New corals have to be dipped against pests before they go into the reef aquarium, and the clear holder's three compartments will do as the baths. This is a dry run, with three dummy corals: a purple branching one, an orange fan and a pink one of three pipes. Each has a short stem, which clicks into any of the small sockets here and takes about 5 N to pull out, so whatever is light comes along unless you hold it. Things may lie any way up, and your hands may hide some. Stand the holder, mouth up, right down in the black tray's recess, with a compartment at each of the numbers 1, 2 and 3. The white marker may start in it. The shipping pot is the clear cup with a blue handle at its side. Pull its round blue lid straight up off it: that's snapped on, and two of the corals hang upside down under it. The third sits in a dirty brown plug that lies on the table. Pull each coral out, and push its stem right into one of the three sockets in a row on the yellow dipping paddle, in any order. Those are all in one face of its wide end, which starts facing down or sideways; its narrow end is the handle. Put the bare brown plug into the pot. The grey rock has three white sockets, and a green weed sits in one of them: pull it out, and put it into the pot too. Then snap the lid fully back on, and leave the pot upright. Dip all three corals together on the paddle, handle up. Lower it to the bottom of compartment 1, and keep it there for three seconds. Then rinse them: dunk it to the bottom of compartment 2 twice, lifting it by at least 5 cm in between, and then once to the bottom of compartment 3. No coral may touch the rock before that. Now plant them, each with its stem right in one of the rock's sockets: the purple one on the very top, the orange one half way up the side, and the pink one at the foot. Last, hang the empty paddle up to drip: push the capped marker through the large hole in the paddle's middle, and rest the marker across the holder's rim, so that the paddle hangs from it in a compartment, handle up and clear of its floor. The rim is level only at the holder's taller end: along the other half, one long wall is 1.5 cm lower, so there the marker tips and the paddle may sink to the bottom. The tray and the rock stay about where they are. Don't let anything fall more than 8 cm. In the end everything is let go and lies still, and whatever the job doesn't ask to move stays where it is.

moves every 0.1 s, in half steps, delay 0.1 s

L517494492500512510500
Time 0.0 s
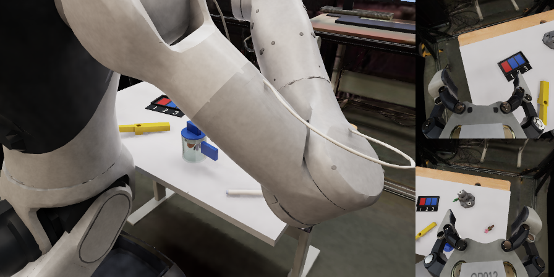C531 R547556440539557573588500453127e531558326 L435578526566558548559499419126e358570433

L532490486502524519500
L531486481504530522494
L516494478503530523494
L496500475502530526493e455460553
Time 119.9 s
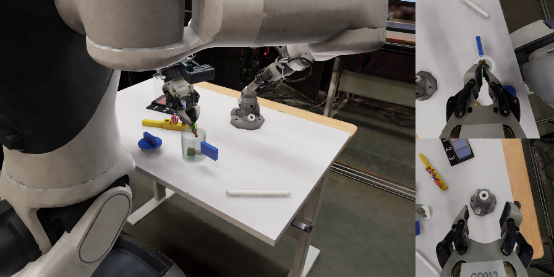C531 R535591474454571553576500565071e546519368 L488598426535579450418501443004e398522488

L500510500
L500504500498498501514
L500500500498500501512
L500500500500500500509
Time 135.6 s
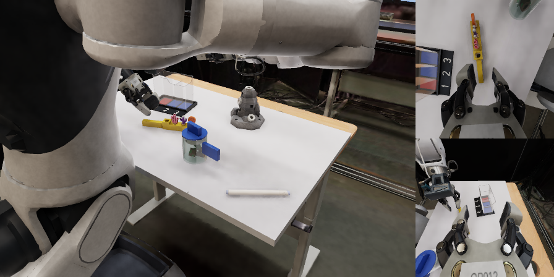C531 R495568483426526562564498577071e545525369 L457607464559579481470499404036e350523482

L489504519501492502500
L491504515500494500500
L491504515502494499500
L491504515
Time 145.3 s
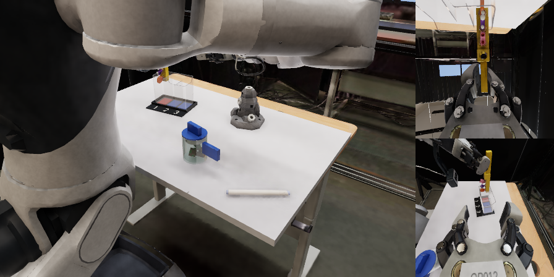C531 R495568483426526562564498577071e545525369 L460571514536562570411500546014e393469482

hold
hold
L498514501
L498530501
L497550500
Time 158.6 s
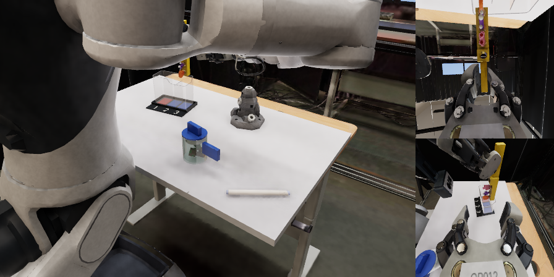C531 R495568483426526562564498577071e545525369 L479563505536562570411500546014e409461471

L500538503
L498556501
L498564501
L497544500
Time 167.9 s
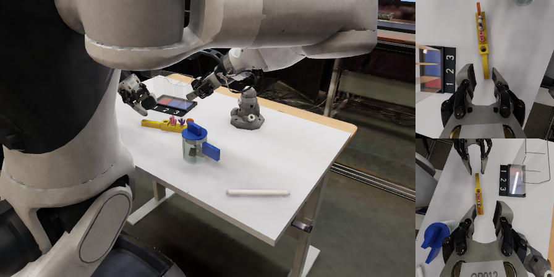C531 R486594462430564532539497592037e545521372 L455609467559579482462506408036e363503490

R527556469488486481491 L505498496516520495494
R524554469488488481494e493488520 L505502494514518495500
R513532485494494489500e495484516 L502502496508510497500e497506500
R506510495 L502502496512516496500e497508500
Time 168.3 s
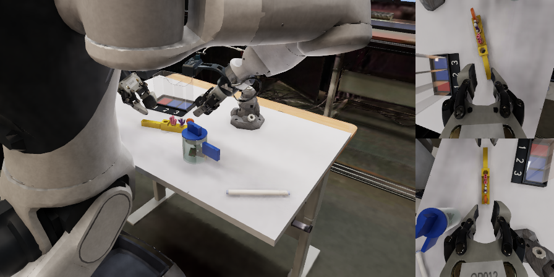C531 R490604456435573521531500595029e544520375 L455608467560578482452517414031e363502490

L508502497520524493500
L511500494523528490493
Re496482511 L511502494523530490493
Re495476514 L509504495523530490492
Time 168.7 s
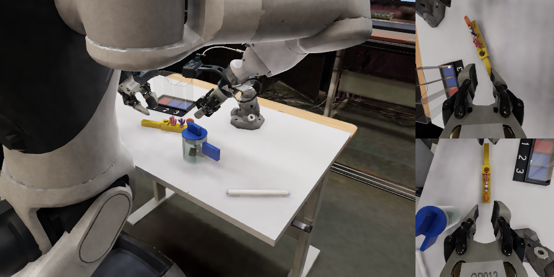C531 R490605456436574520531500595029e543519376 L457608466562577483439532427027e364503490

L509504498523528490495
L508504497524528492494
L508502497524528492500
L510502497523528490494e508504501
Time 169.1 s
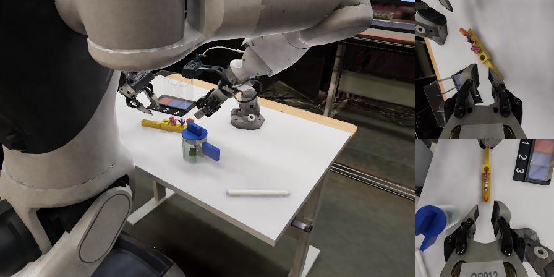C531 R491605456436574520530500595029e543516377 L459609466564575482429548449019e368503491

Re494480512 L509504498523528490495e508506501
Re494478515 L510504497523528490494
R504502499 L509504495523530490500
L509504498525528490500
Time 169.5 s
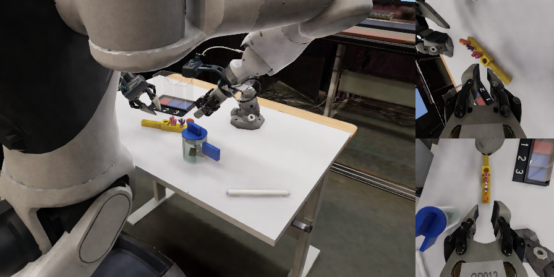C531 R490605456436574521530500595029e542514379 L462609465566573481425559471013e370503491

L509504498525528490500
L510502497524528492500
Re494482512 L509502498524528492500
Re493480513 L510502500524528489489
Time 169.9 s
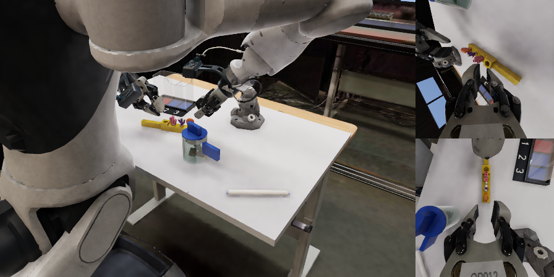C531 R490605456436574521531500595029e542513379 L464609464567571480427569502011e375502492

R503502498 L507504500523528490489e511502501
L504504502515516496500
hold
hold
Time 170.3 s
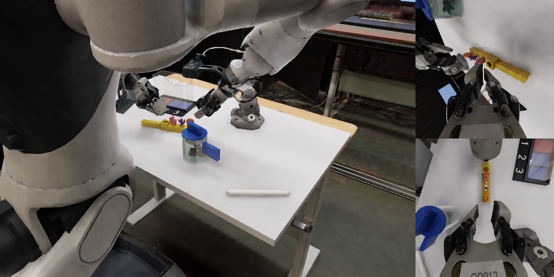C531 R491605456436574521531500595029e541511380 L466610464568571478433571521000e377502492

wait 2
L498512501
L497522500500498500500
L497518500
L497514500
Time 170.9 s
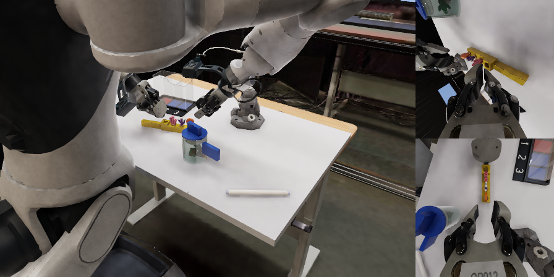C531 R491605456436574520531500595029e541511380 L465612464568571479432571521000e378504492

L498514501499498498500
L496516501
L496512501
L496510501
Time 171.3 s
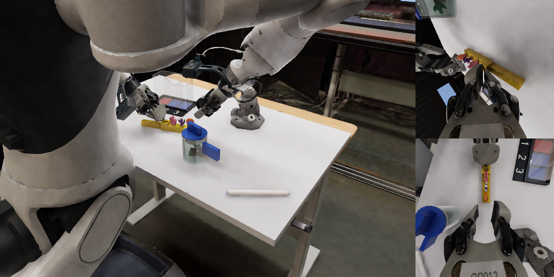C531 R491605456436574520531500595029e541511380 L465614464568570479433571520000e378506492

L493514500
L491520502
L488520501
L487518503
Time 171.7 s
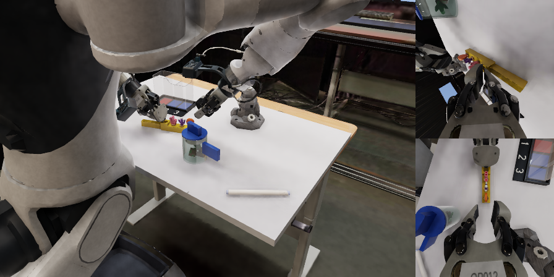C531 R491605456436574520531500595029e541511380 L466615464570568479435573520000e379506492

L484518502500498507500
L484518502500498507500
L484518502500498507500
L484518502502500506500
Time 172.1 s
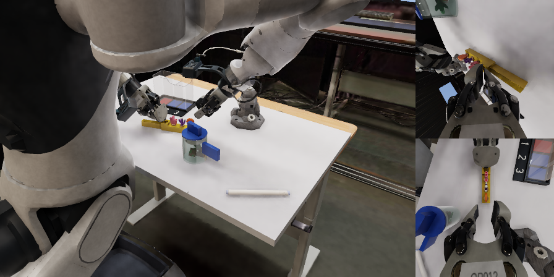C531 R491605456436574520531500595029e541511380 L466615464570568479435573520000e379507492

L484518502502500506500
L484518502500498507500
L482518503499498506500
L482518503499500506500
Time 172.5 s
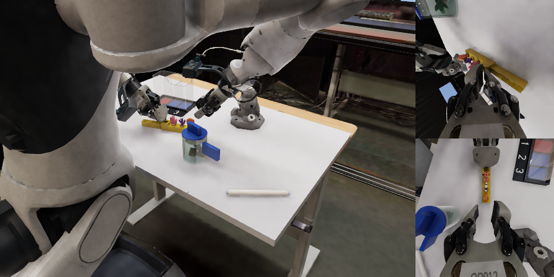C531 R491605456436574520531500595029e541511380 L466615464570568479435573520000e379507492

L482518503500500507500
L482518503500498507500
L482518503502498506500
R491512505 L482518503502498506500
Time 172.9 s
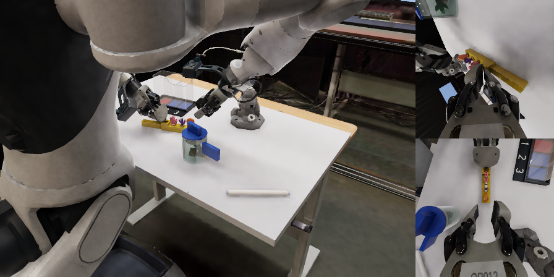C531 R491605456436574520531500595029e541511381 L466615464570568479435573520000e379507492

R483522508 L482518503500498507500
R480526507 L481518502499498506500
R489514506 L481518502499500506500
R491510505 L481518502500500507500
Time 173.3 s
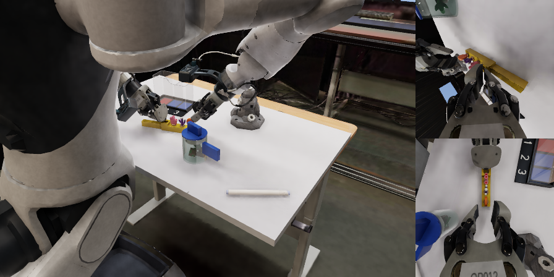C531 R488609457436574520530500595029e540513383 L466615464570568479435573520000e379507492

R492512506 L482518503500498507500
R491514505e489496519 L482518503500498507500
R492512506e489494519 L481518502500498507500
R495510504 L481518502500498507500
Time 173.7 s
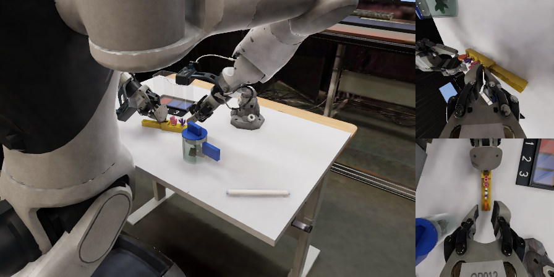C531 R486611458436574521531500595029e539514385 L466615464570568479435573520000e379507492

R496510505 L482518503500500507500
R494512505 L482518503500500507500
R497508502500500500471 L482518503500500507500
R498502501500500500471 L482518503499498506500
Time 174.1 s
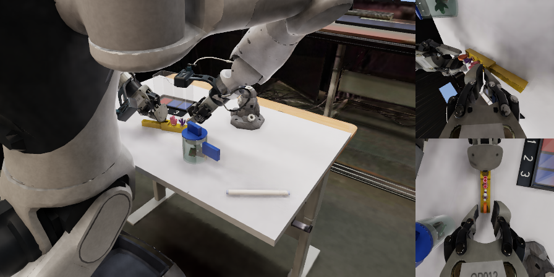C531 R484613459436574520530500595023e538514387 L466615464570568479435573520000e379507492

R501500502500500500483 L482518503
R501500502500500500495 L481518502500498507500
R501500502500500500495 L481518502500498507500
R501500502500500500495 L481518502500498507500
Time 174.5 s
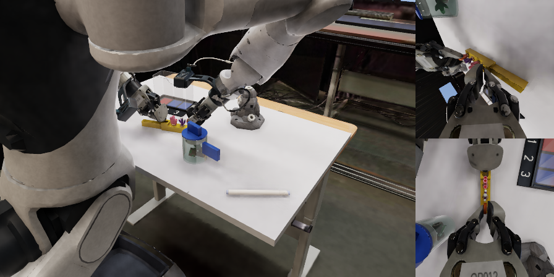C531 R484613459436574520530500595005e537514387 L466615464570568479435573520000e379507492

L482518503
L481518502
L482518503
L482518503
L482518503
L482518503
L482518503
L482518503
R500486500 L481518502
R499474498 L481518502
R499464498 L482518503
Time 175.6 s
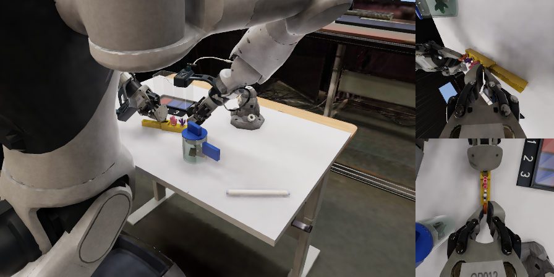C531 R484612459436574520530500595005e538513387 L466615464570568479435573520000e379507492

R500462497 L482518503
R498476497 L482518503
R498492497 L481518502
R498500497 L482518503
